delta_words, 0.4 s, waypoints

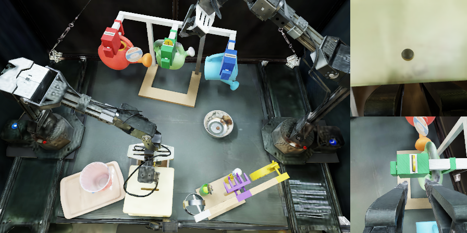R 33 476 544, -62 77 15, 23 0 97, 20. L -66 783 201, -2 98 -21, -100 -1 5, 13. Camera 840, 2 89 45, 100 -2 0

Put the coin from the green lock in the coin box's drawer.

R left 23 down 27 away 7 tipnear 2 close 1 L tipaway 0 open 1
